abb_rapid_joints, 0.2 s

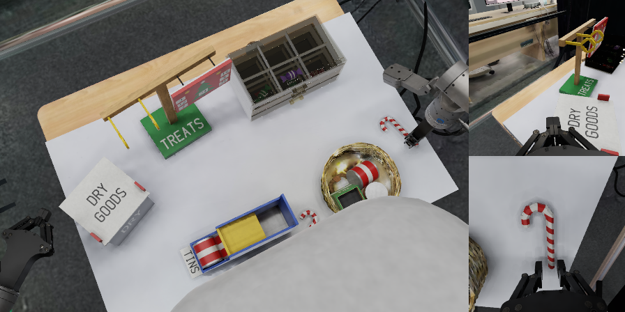R joints 40 69 -98 -75 80 38 3, 227 -470 23, -6 -1 -100, 24 -97 0, 20. L joints 6 62 41 -75 -55 -39 -33, 383 281 186, 69 -70 -20, -71 -70 -1, 0. Camera 123 31 1012, 24 -12 -96, -44 -90 0
T_ROB_R: MoveAbsJ [40.4,68.9,-97.8,-75.2,79.6,37.9,2.9], vmax, fine, tool0;
T_ROB_R: g_MoveTo 20.5;
T_ROB_L: MoveAbsJ [6.2,61.7,40.6,-75.1,-55.0,-38.9,-32.8], vmax, fine, tool0;
T_ROB_L: g_MoveTo 0.0;

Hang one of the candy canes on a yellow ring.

T_ROB_R: MoveAbsJ [40.7,67.3,-97.7,-73.2,79.3,38.0,3.6], vmax, fine, tool0;
T_ROB_R: g_MoveTo 20.6;
